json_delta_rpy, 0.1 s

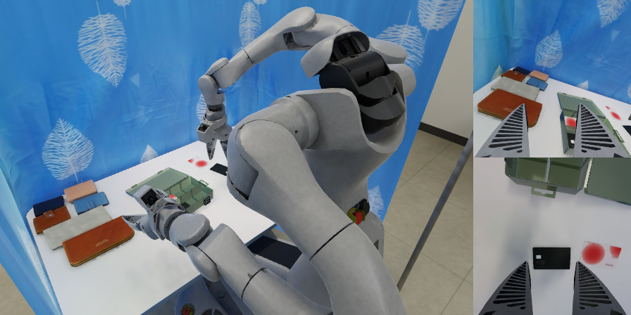R 509 -99 49, 3 -10 -99, 95 31 0, 86. L 350 298 159, 92 0 -40, 13 -95 29, 94. Camera -309 504 756, 63 -53 -56, -64 -77 0

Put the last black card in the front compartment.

{"right": {"position": {"x": -0.1, "y": 0.2, "z": -5.7}, "grip": 0.73}, "left": {"grip": 0.79}}
